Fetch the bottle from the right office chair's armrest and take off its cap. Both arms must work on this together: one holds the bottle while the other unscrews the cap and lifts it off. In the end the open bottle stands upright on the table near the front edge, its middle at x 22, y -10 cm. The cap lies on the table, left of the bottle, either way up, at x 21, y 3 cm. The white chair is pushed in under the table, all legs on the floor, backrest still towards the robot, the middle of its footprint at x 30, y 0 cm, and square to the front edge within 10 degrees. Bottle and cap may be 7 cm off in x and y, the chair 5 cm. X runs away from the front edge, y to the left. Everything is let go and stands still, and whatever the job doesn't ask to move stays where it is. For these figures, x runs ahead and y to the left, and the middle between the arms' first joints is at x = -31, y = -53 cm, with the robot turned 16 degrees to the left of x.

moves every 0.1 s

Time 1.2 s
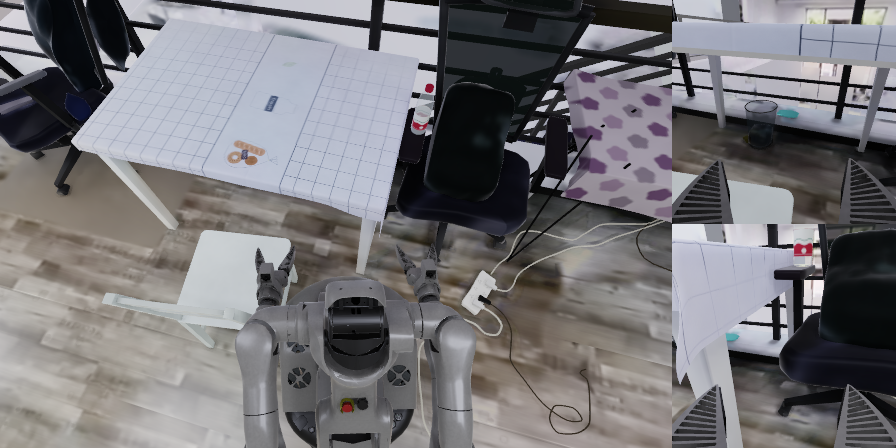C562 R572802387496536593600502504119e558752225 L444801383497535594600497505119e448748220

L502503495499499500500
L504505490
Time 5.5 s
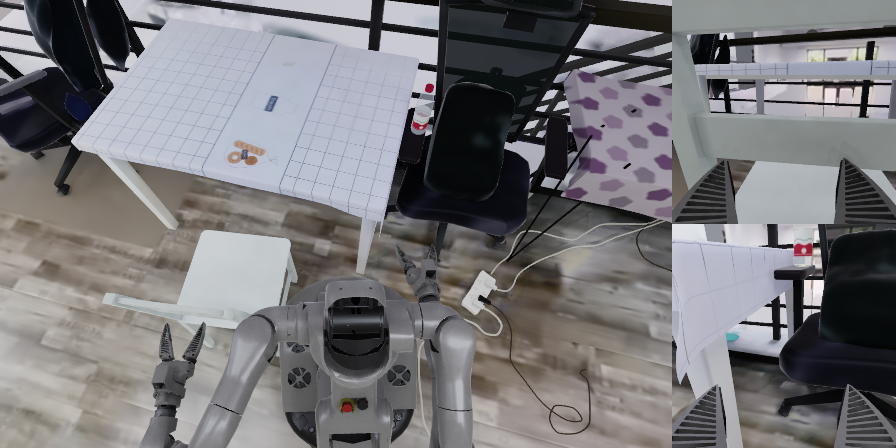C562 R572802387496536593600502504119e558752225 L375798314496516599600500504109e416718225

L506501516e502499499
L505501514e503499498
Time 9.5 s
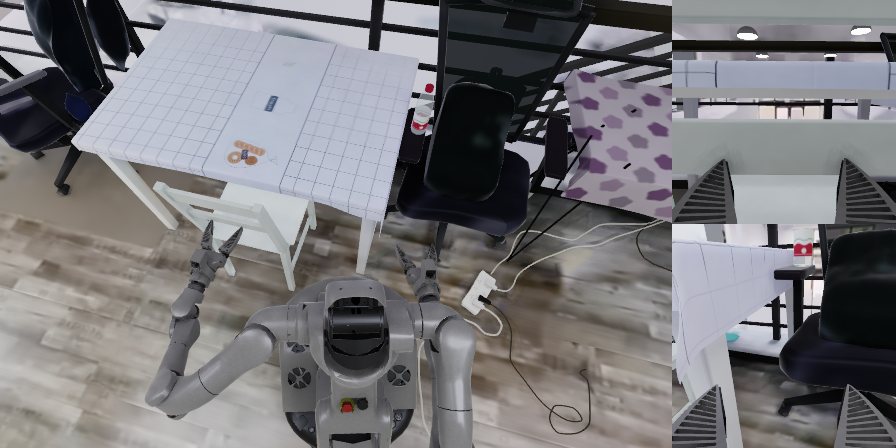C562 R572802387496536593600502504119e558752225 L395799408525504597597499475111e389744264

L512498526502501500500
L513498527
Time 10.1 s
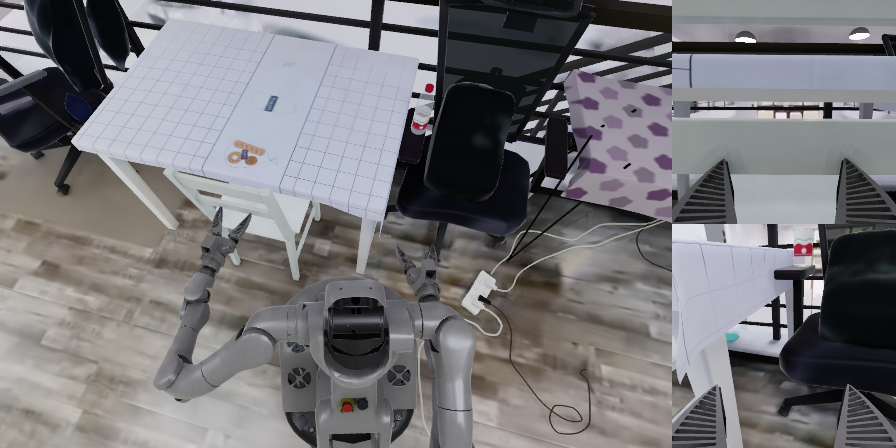C562 R572802387496536593600502504119e558752225 L402799423526501597597499474111e389751273

L508497519502500500500
L505497511
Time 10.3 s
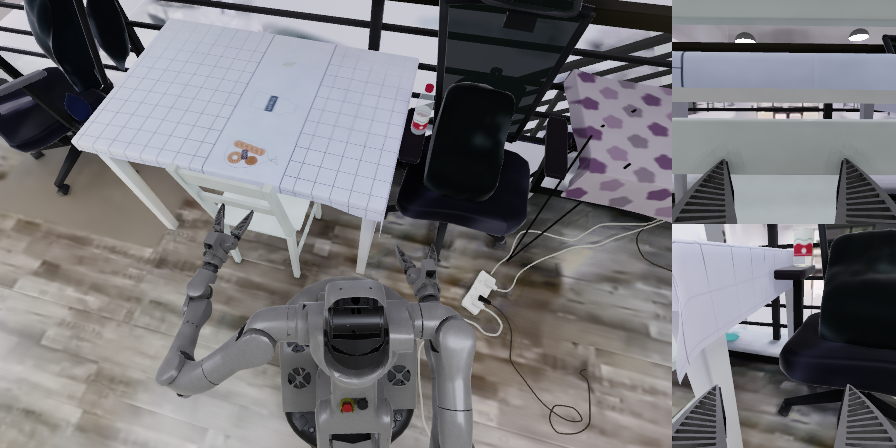C562 R572802387496536593600502504119e558752225 L403799426526500597597498474111e389752275

L503497508
L504498509
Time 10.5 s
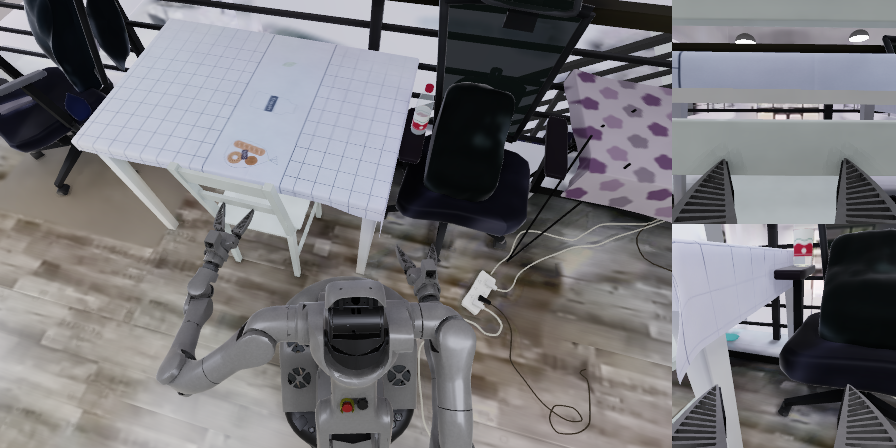C562 R572802387496536593600502504119e558752225 L404799427526500597597498474111e389753276

L504498510
L504498509
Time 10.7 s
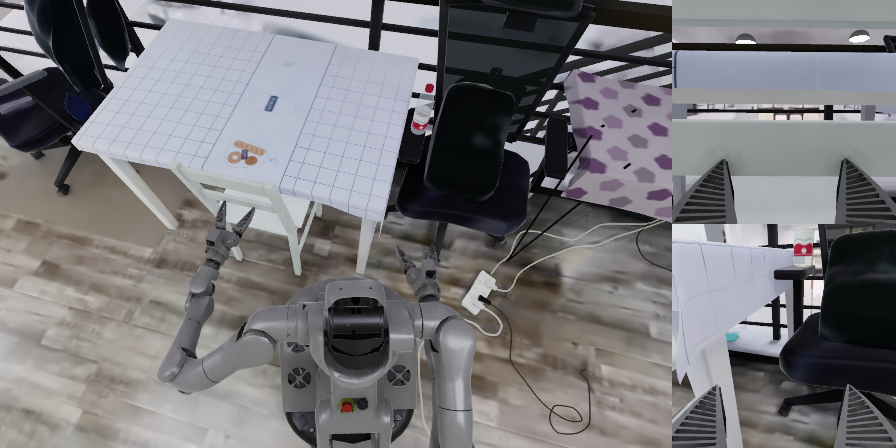C562 R572802387496536593600502504119e558752225 L404799428525500597597498475111e389754277

L504499508
L503499506
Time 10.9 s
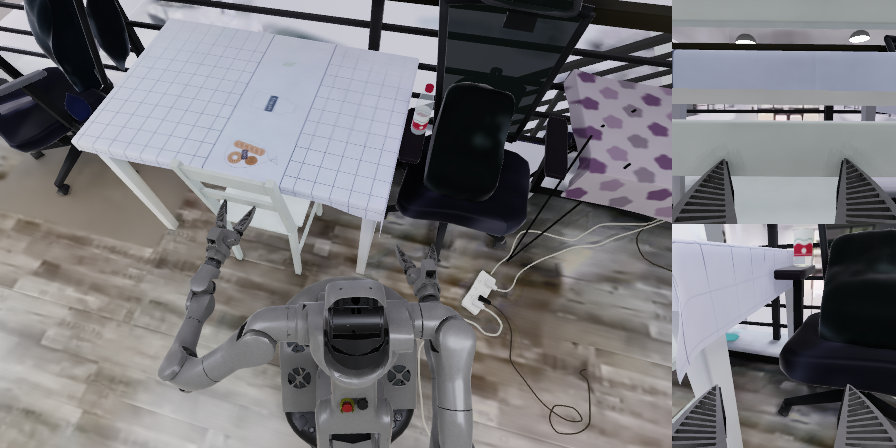C562 R572802387496536593600502504119e558752225 L405798430525500597597498475111e389754278

L502499505
L503499506
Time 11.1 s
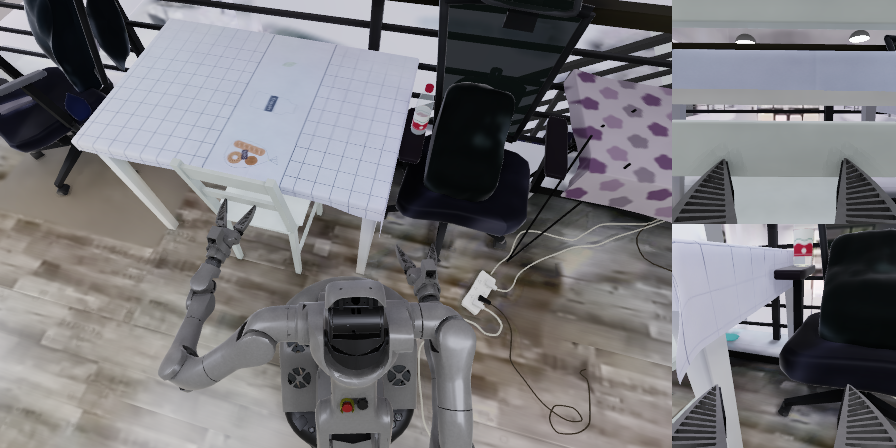C562 R572802387496536593600502504119e558752225 L405798431525500597597498475111e389754278

L503499505
L502499503
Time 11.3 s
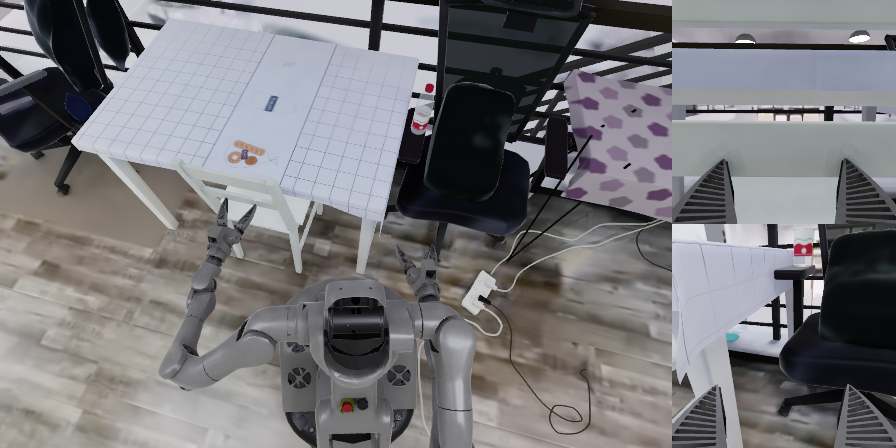C562 R572802387496536593600502504119e558752225 L405798432525500597597498475111e389755279

L502500502
L502500502
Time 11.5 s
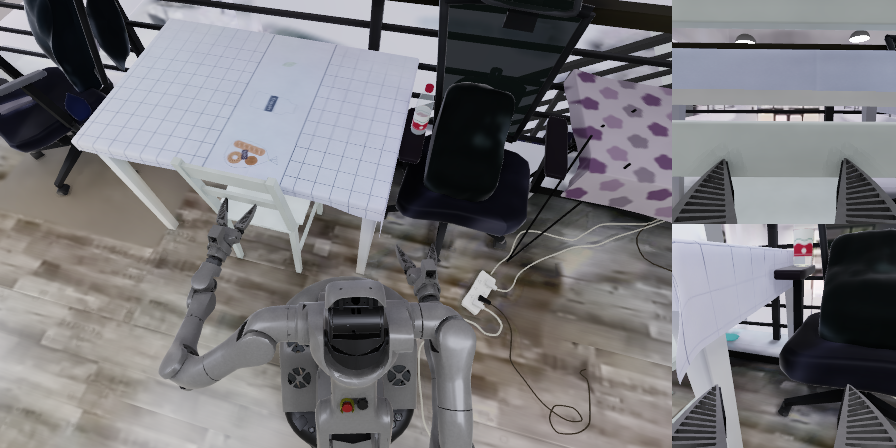C562 R572802387496536593600502504119e558752225 L406798432525500597597498475111e389755279

L501500502
L500500500
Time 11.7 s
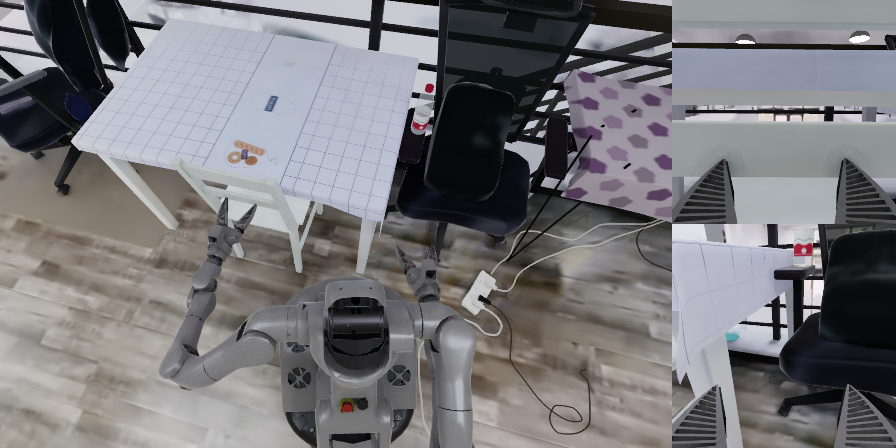C562 R572802387496536593600502504119e558752225 L406798432525500597597498475111e389755279

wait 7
R501496504501500500500 L500500495
R503492508503501500500 L500500490
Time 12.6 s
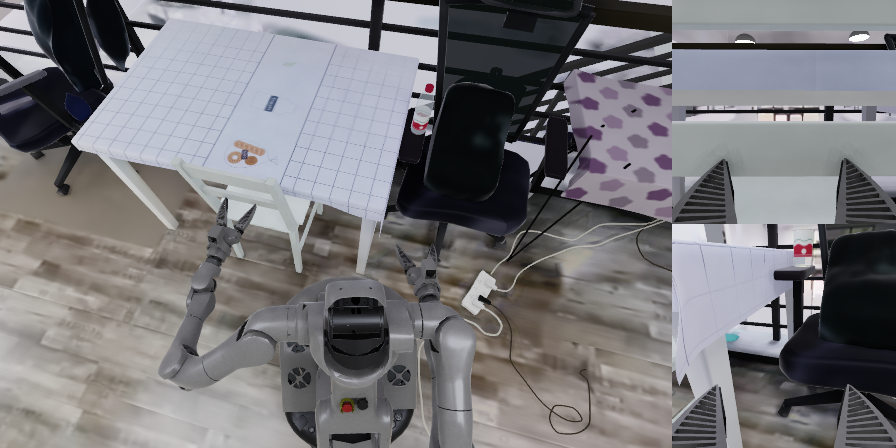C562 R572802387496536593600502504119e558752225 L405798432525500597597499475111e389754279

R506481517506501500500 L505499477501499498495
R509473524509502499500 L509498468502498497495
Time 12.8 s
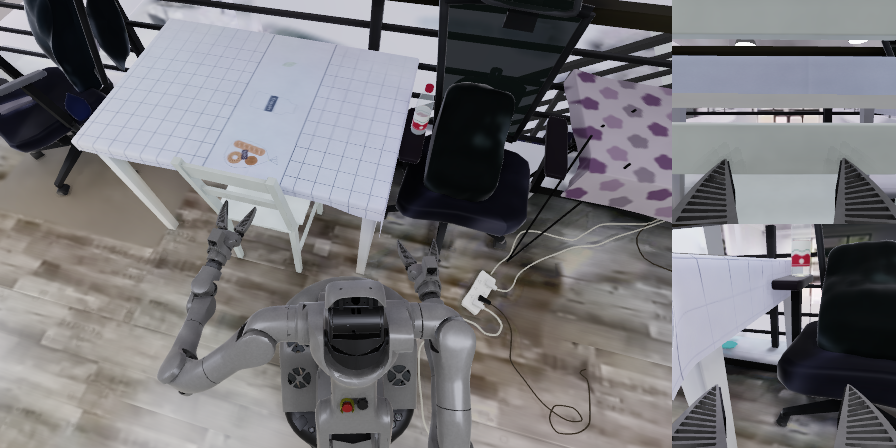C562 R573799390497533595600502503119e558755226 L406797428525499597597499475108e389754276

R511464534512503499500 L519494460505493493479
R514457541515504499500 L527489457507489489482
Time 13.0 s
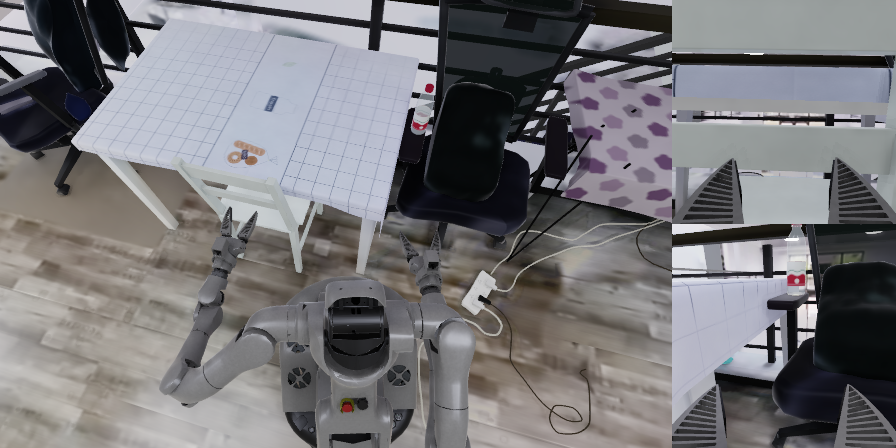C562 R575793396499525597600501501119e557760230 L410796421521495598598497479095e391755270

R515453546515504499500 L537480459510488489472
R515452547515503499500 L541472464512487491481
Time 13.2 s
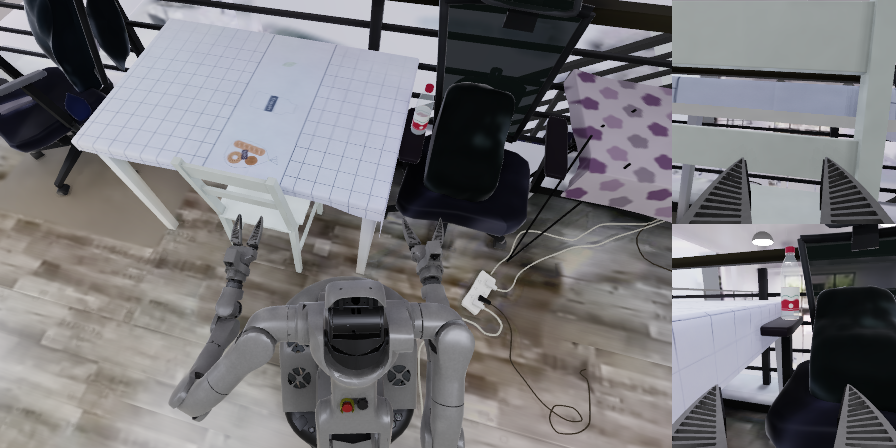C562 R578782407502513599600501498119e557772238 L421792411511485598599491487070e399761260

R513458552512503499500e509552552 L541461474513489500484e539530468
R510463555509503499500 L538454482512491509495e536523473
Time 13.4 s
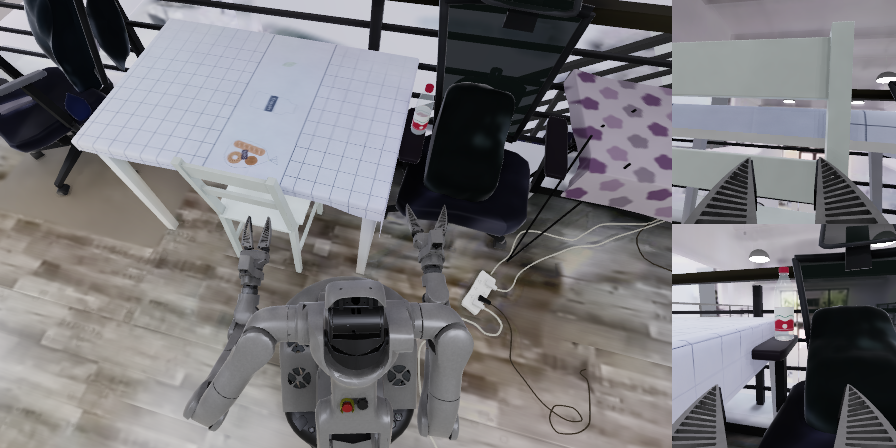C562 R581775417504506600600500496119e559782249 L430784406506477597600496493061e406766255

R505468561505502499500 L537453489511493517500
R503473564502502500500 L539453493509494522500
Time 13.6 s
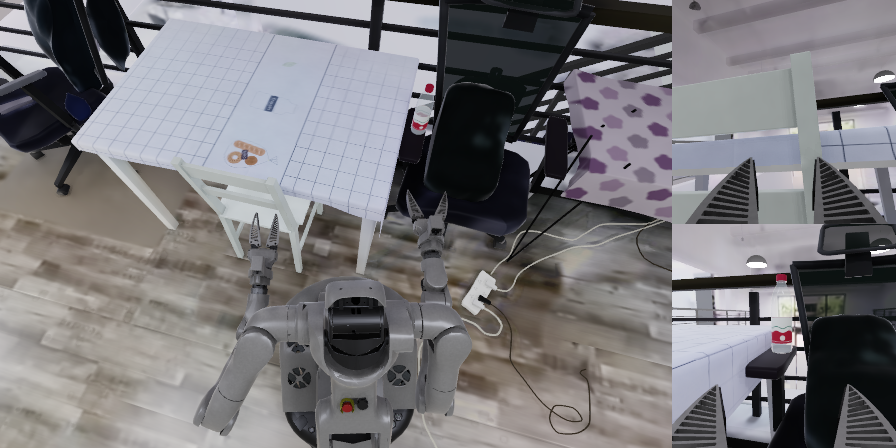C562 R581770429506505600600500494119e560791264 L439774404506470595599511497059e411768251

R502475567500502500500 L539451494508495525500
R502476567499502500500 L538450494508495525500
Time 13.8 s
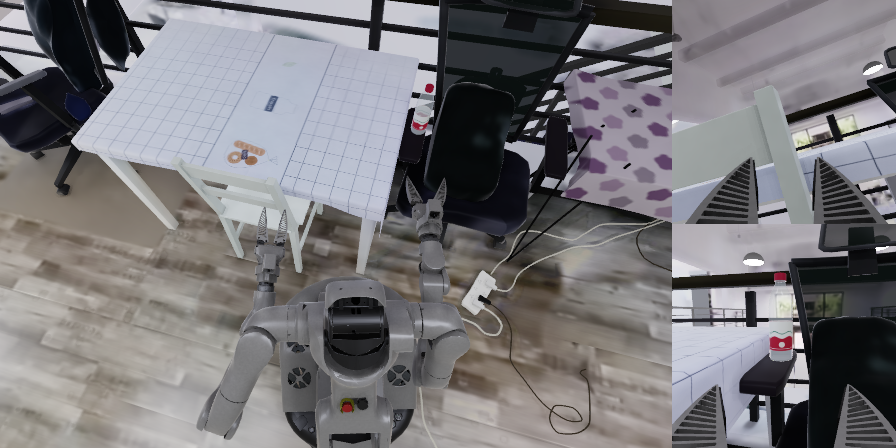C562 R581768442507506600600501493119e561797281 L448763403510466594595530501059e413768249

R502476568498502500500 L539450494508496525500
R503476568498502500500 L538450495508496525500
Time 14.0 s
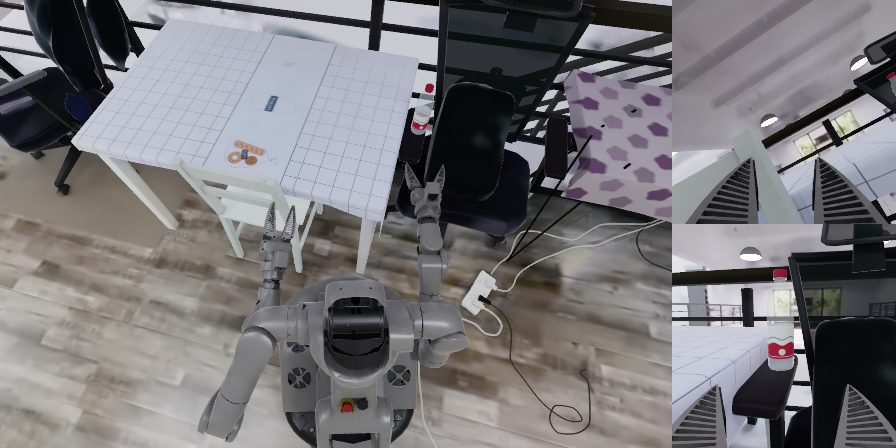C562 R581766451508508599600501492119e561799296 L455756402513464592590543504059e414768247

R503476566499502500500 L539450494509495525500
R502477565499502500500 L539450494509495525500
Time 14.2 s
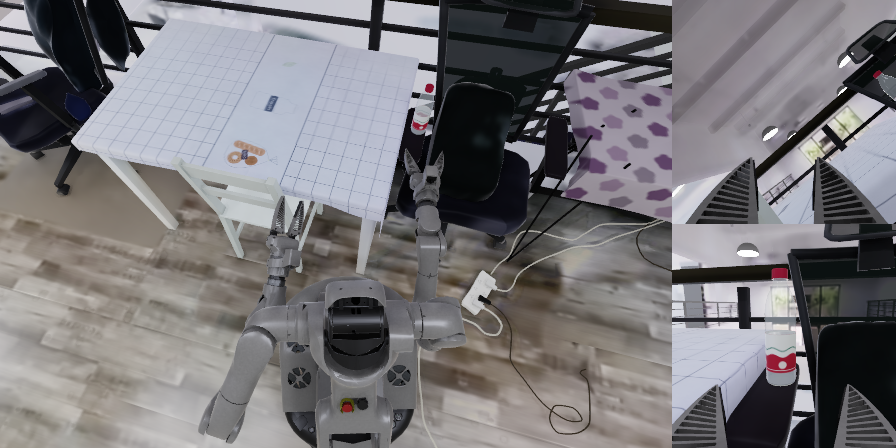C562 R581762468510510599600501490119e560797315 L466743401519461590576563512059e414768247

R502480555499502500500 L535454495508496522500
R502482545499502500500 L532457496507497520500
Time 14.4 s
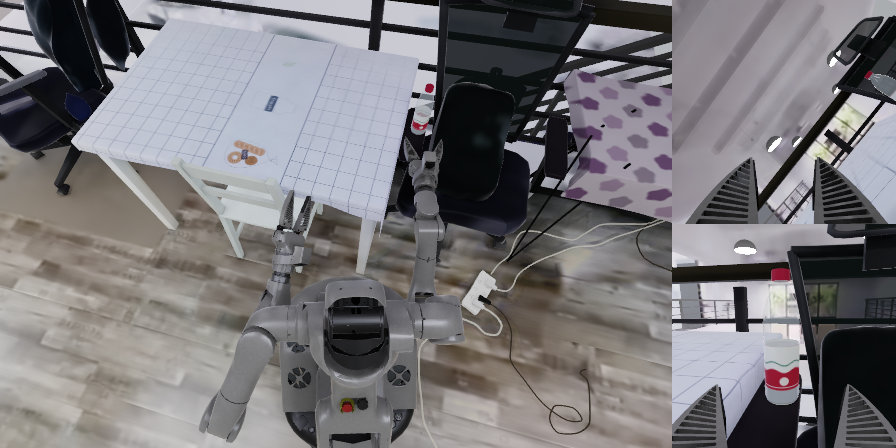C562 R582759478511511599599501489119e560794326 L473734400523460589565574517059e414769248

R501488530 L522469498505498514500
R501491520 L513479499503499508500
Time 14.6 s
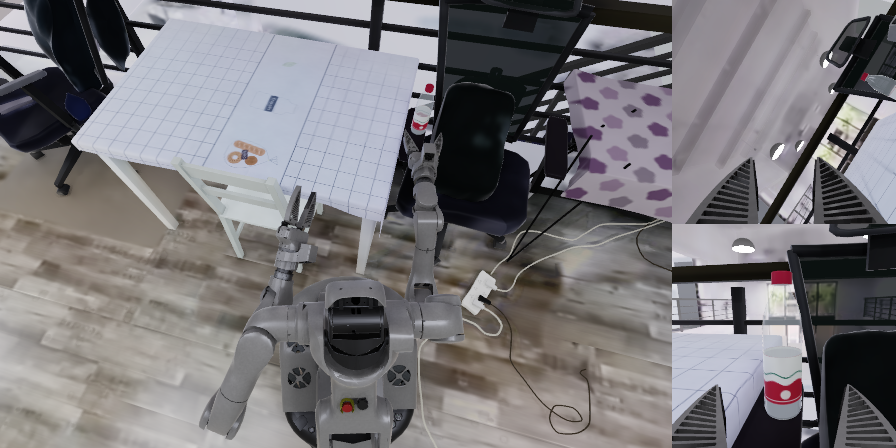C562 R582757483511512599599501489119e560792332 L477730399525459588558579520059e414770250

R501495510 L507490500501499504500e505506501
R500496504 L502496500e506504499
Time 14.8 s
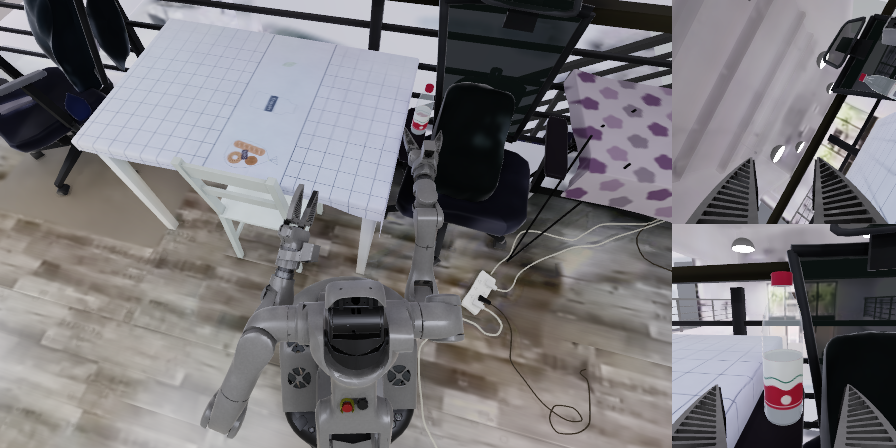C562 R582756485511512599599501489119e559791334 L479727399526460588555581521059e414771250

R500498501
hold
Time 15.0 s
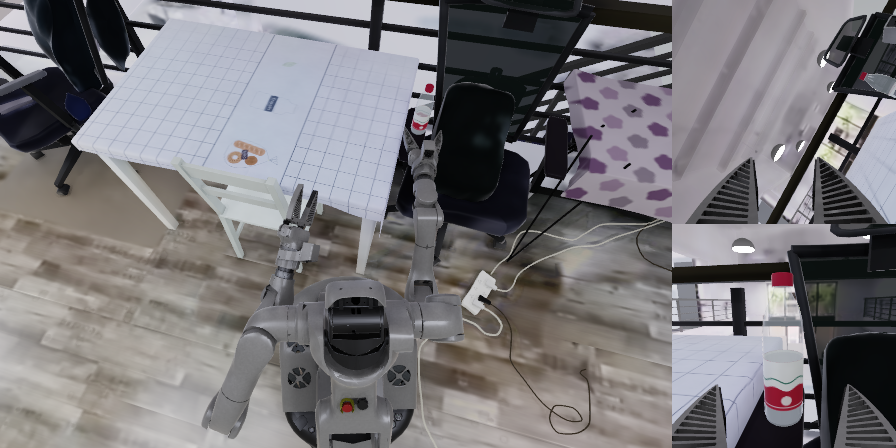C562 R582756485511512599599501488119e559791334 L478727399526460588555581521059e415771250

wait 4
R501499506
R502499512
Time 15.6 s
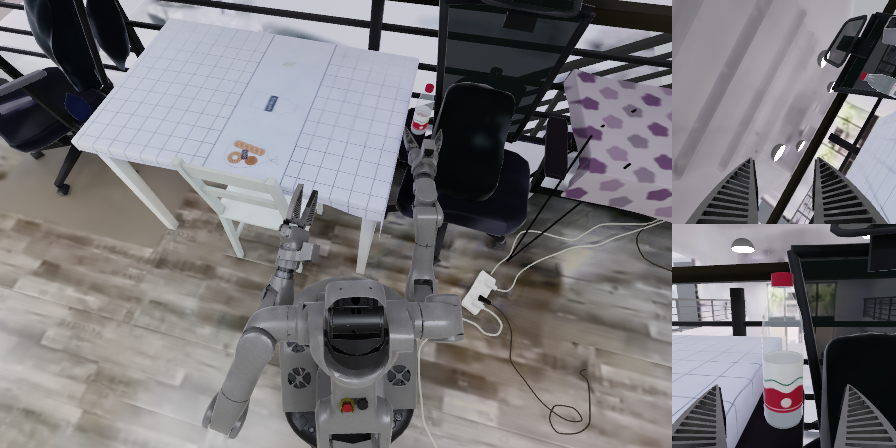C562 R582756487512512599599501488119e560790335 L478727399526460588555581521059e415771250

R503499524499500499491
R505498534499500499491
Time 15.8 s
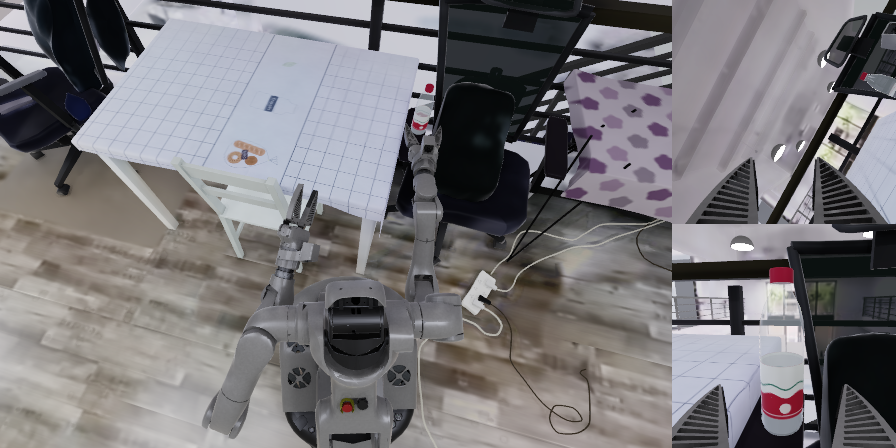C562 R583757492512513598599500488112e560788339 L478727399526460588555581521059e415771250

R504497538500500500488
R505498538500500500493
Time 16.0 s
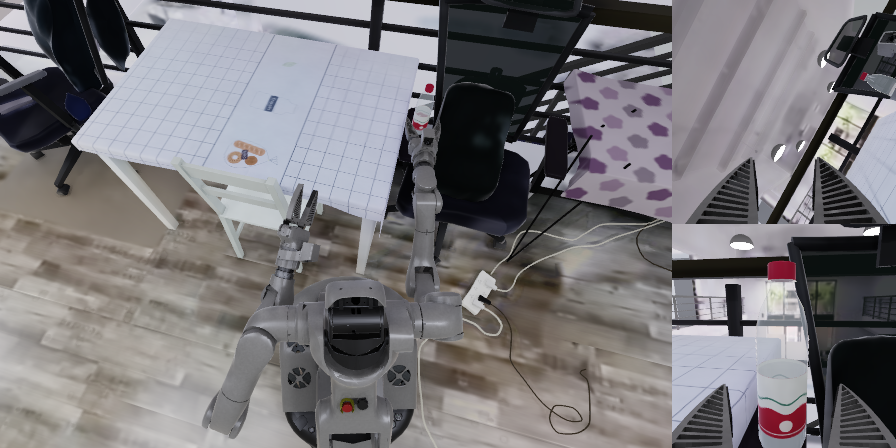C562 R583757500512513598599500488104e560785344 L478727399526460588555581521059e415771250

R504500533500499500486
R504499528501499500489
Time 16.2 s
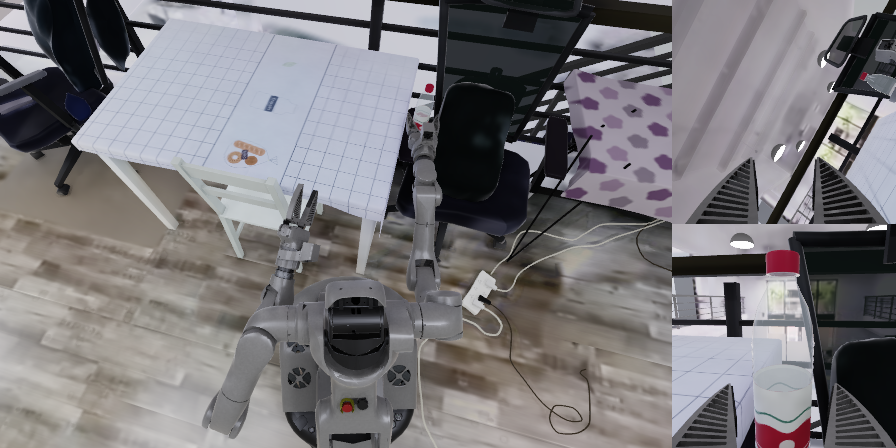C562 R584757506512513598599500488094e561782348 L478727399526460588555581521059e415771250

R503499519501500500489
R502499511500500500495
